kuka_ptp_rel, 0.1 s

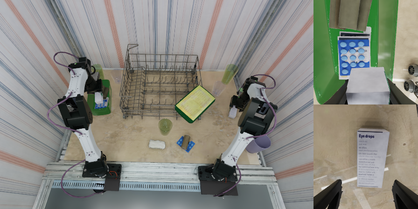R joints -23 118 92 -61 -1 -3, 372 -465 70, 6 -1 -100, -36 -93 -1, 56. L joints 12 117 109 -74 6 3, 421 377 152, 17 -6 -98, 15 -98 9, 36. Camera -165 10 952, 54 1 -84, 2 -100 0

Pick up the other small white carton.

R: PTP_REL {A1 0.03, A2 0.04, A3 0.11, A4 -0.09, A5 0.08, A6 0.04}
R: GRIP(56.8)
L: GRIP(33.7)
